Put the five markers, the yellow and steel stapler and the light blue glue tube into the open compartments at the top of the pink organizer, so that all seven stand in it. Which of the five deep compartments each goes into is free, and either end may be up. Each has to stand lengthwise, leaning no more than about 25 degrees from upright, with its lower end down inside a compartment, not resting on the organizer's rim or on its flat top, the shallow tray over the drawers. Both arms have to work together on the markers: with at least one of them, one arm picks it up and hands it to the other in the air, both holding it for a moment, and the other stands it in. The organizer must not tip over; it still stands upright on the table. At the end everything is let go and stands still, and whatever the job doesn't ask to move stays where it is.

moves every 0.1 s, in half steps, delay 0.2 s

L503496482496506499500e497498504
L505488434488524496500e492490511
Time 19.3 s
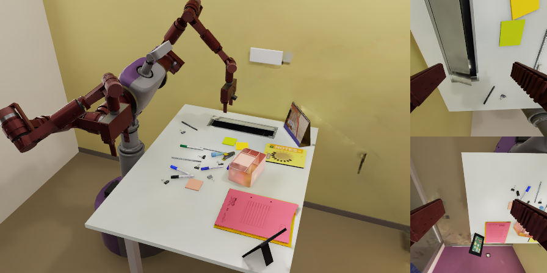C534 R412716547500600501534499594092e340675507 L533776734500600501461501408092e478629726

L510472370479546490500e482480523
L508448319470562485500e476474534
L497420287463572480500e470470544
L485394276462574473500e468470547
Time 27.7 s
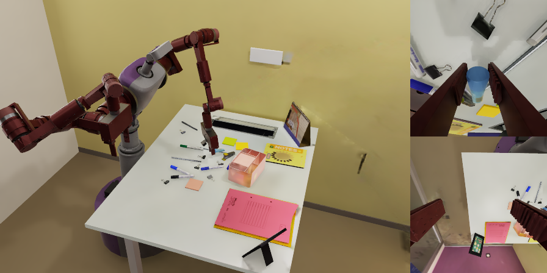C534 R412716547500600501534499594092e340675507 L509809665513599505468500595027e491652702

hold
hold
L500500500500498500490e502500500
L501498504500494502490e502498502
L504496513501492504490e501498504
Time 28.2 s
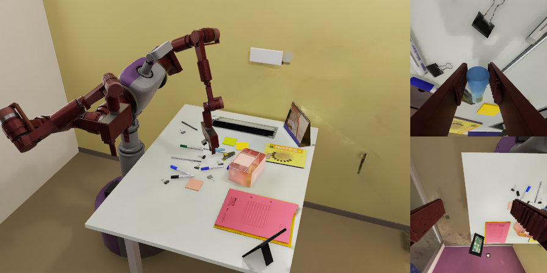C534 R412716547500600501534499594092e340675507 L509809665513599505468500595027e492652703

L505496517503488505490e503496507
L509494520503482505490e503496507
L509492522503478507490e503494509
L508490524502476511490e504494511
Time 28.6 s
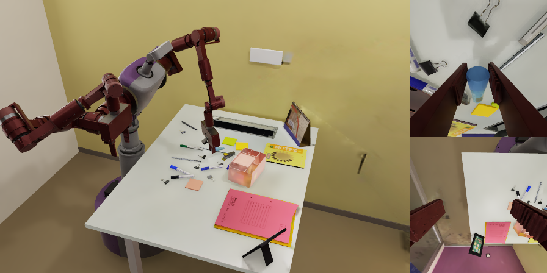C534 R412716547500600501534499594092e340675507 L509808668510599507461497592027e493651704

L508488524502472512490e506492513
L507484519500470512490e506492515
L506482513498468514490e505490517
L509478508495466515490e505490517
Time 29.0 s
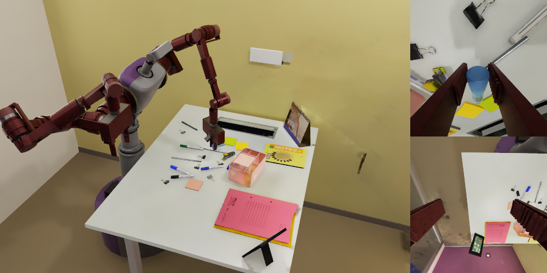C534 R412716547500600501534499594092e340675507 L510806672500600509445492583027e493650707

L510476502493466517490e505490517
L511472494491466517490e505490519
L515468484487466518490e505490519
L522464475483466517490e505490521
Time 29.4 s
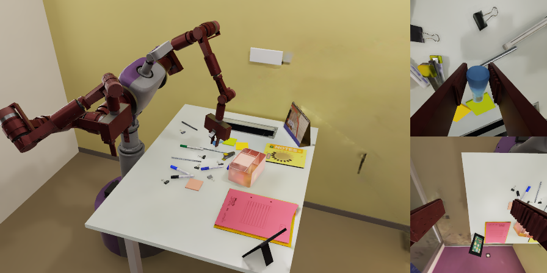C534 R412716547500600501534499594092e340675507 L512801673486599504428487569027e495648710

L530460468479464515490e505488521
L537454464475466514490e505488521
L543448461474468512490e505488521
L552444458472468509490e505490521
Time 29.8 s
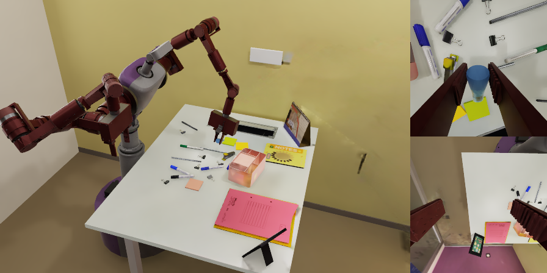C534 R412716547500600501534499594092e340675507 L517793667475596486415486551027e496646714

L560442457470470507490e505490521
L565438462471472505490e505492519
L567436465471474503490e503492519
L570436469471476501490e503492519
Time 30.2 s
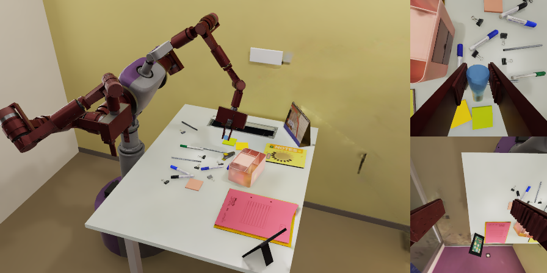C534 R412716547500600501534499594092e340675507 L528781658475588460407489534027e496644718

L569436475472478499490e503492517
L566438481474480498490e502492514
L561444486478484496490e502494512
L552452491481486495490e502496512
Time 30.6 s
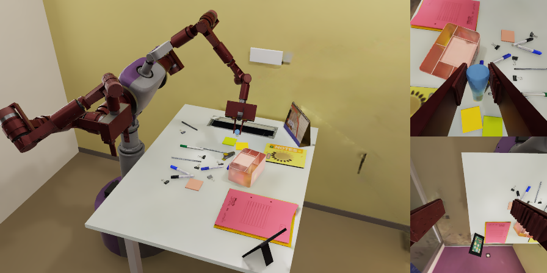C534 R412716547500600501534499594092e340675507 L542768652483578439402494520027e497642722

L543460495484488497490e500496510
L531470499490492498490e501498506
L518484499494496499490e499498504
L506494499e500500502
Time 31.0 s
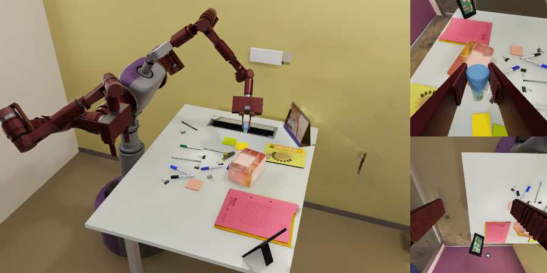C534 R412716547500600501534499594092e340675507 L553758650492569428401499511027e497641724

hold
hold
hold
hold
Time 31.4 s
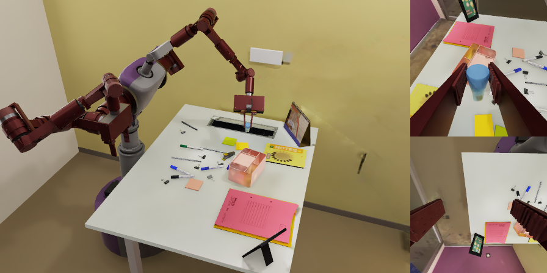C534 R412716547500600501534499594092e340675507 L554756650493568427400500510027e498642725

L501510496488500500504
L501522494475500502500
L501528496471498505500
L501526494469498505500
L501528496469498505500
L501528496471498505500
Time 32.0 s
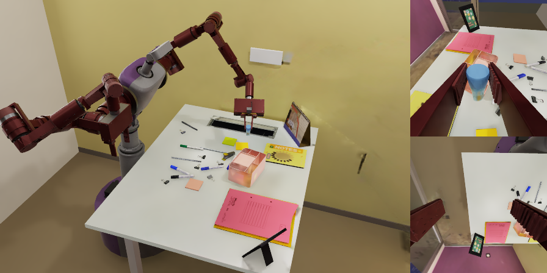C534 R412716547500600501534499594092e340675507 L555760649493554416400502510027e508647731

L501528496473500506500
L503528494473500506500
L503526496475498504500
L500528498484498501500
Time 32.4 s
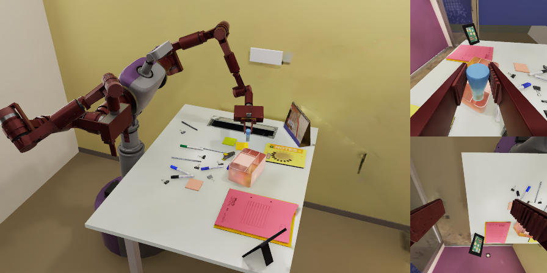C534 R412716547500600501534499594092e340675507 L555765648491535407400501510027e520659737

L500530500489500502500
L500528500491500503500
L500528500
L500530500
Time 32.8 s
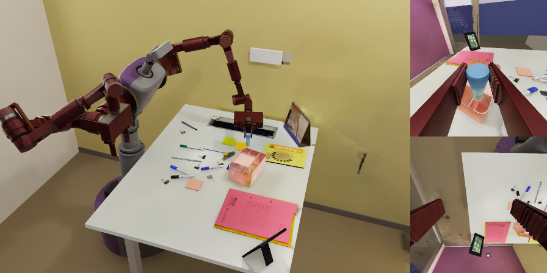C534 R412716547500600501534499594092e340675507 L556771648491523403400501509027e527671740

L500530500
L498530500
L498528500
L500528500
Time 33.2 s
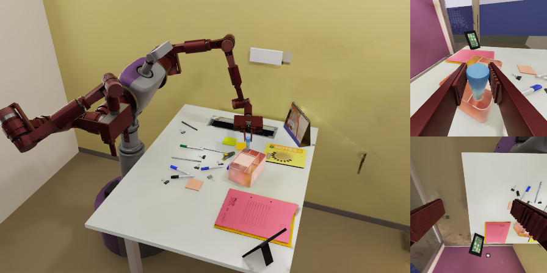C534 R412716547500600501534499594092e340675507 L556777648492522403400500509027e530677739

L500530500
L498530500
L500530500
L500530500
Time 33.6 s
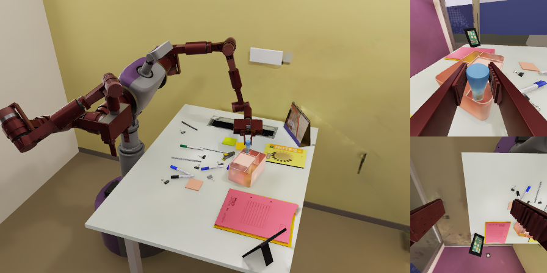C534 R412716547500600501534499594092e340675507 L556783648492522403400500508027e531682738

L498528500
L498520500
L500514500
L500508500500500500514
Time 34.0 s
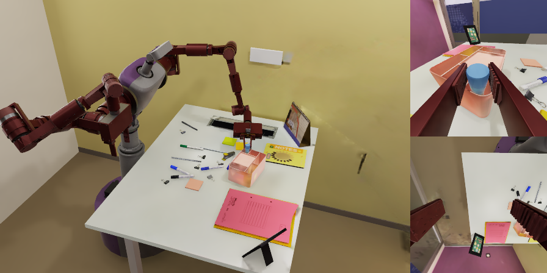C534 R412716547500600501534499594092e340675507 L556788648492522403400500508027e532687738

L500502500500500500514
L500500500500500500506
hold
hold
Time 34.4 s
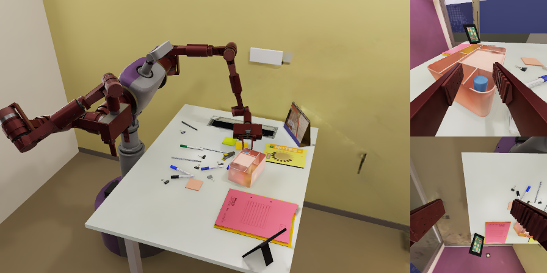C534 R412716547500600501534499594092e340675507 L556790648492522403400500508040e533688737

hold
L500490500
L500482500
L496482501508506499500
L491486505514514498500
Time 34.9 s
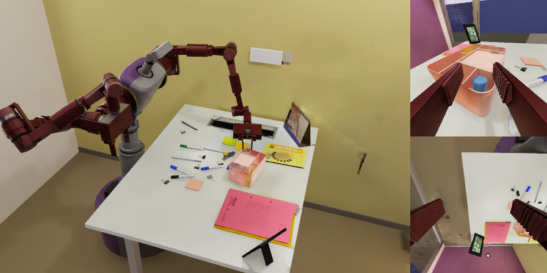C534 R412716547500600501534499594092e340675507 L556789648492522403400500508040e532687737

L485484504523520498500
L483482505527524498500e466444460
L483478505529526497500
L481480505529526497500
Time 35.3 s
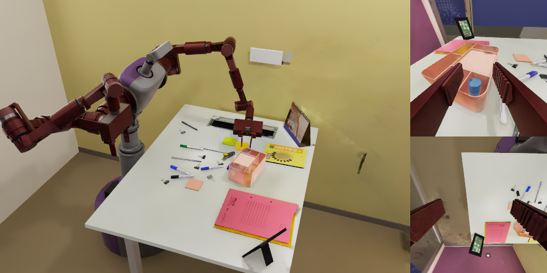C534 R412716547500600501534499594092e340675507 L553786648481534408402498519040e529679734

L481478505529526497500
L483480507529526499500
L483480507527526498500
L481482507527526496500
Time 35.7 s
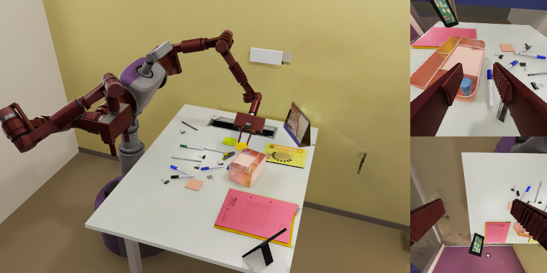C534 R412716547500600501534499594092e340675507 L549781650465552422407493537040e521670724

L481480507529526497500
L481480507529526499500
L483480507529526499500
L483482507529526497500
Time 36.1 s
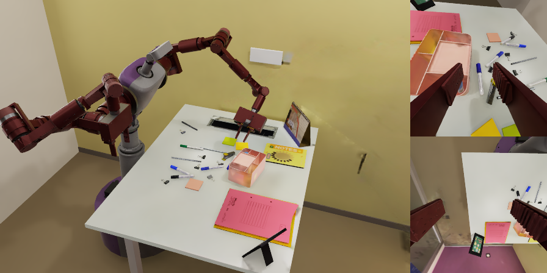C534 R412716547500600501534499594092e340675507 L544778651453567443416484551040e515668716

L489490502516516499500
L496498499504506499500e504500503
Le507496509
hold
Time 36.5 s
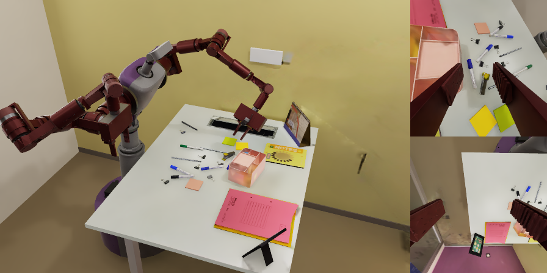C534 R412716547500600501534499594092e340675507 L542774652447575461423477560040e511668710

hold
hold
L498502502e502500502
L493512507506500499500e500498500
L486524514514500498500e496496499
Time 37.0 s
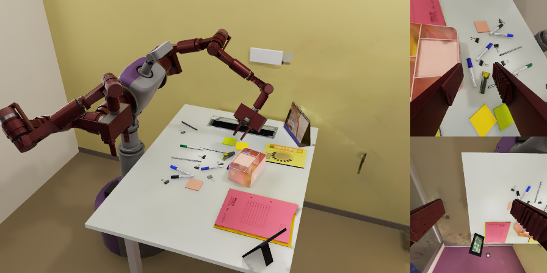C534 R412716547500600501534499594092e340675507 L542775653447575461423477560040e511668711

L478534521521500497500e494492497
L473540528525502494500e490488496
L470544533528504491500e489486494
L469548537528506489500e487484494
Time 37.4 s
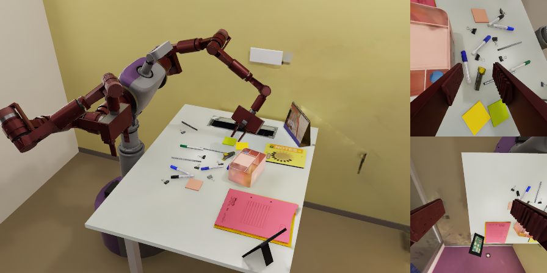C534 R412716547500600501534499594092e340675507 L538781656448580471423471556040e510667710

L469548539531508485500e487484494
L471544538530510481500e485480495
L476540534526512478500e483480495
L481536531522514475500e483480495
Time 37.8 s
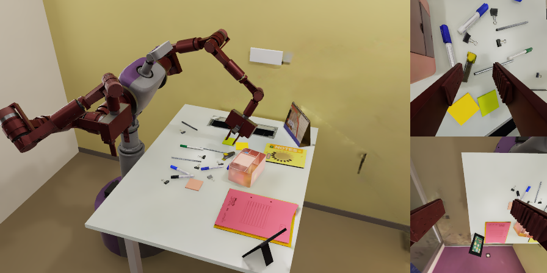C534 R412716547500600501534499594092e340675507 L532791665456589492422466552040e508664709

L486530522519518473500e483480495
L492522511515520472500e483480495
L494516499509520471500e483482495
L496512487503522472500e482480497
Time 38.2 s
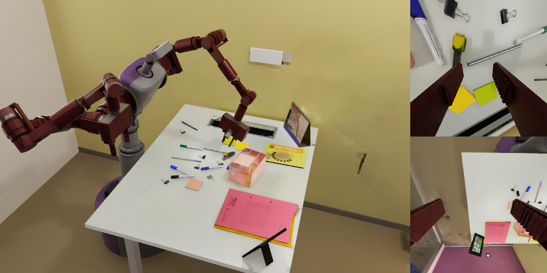C534 R412716547500600501534499594092e340675507 L528799671474596511421472555040e504660708

L496508477498522473500e484484497
L495504469496522477500e486486498
L492500464493520481500e486488498
L492496464493518483500e488488498
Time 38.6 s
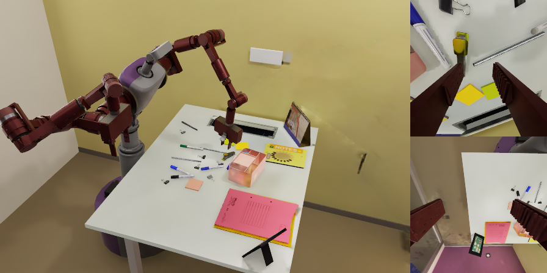C534 R412716547500600501534499594092e340675507 L527801667498599515427488568040e501656707

L492496466492516487500e490490498
L492496472493512491500e494494499
L494498485497506495500e498496500
L497498493e500500500
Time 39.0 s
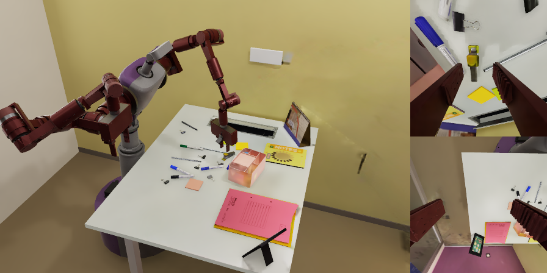C534 R412716547500600501534499594092e340675507 L526801661509599510434498575040e499654707

hold
hold
hold
hold
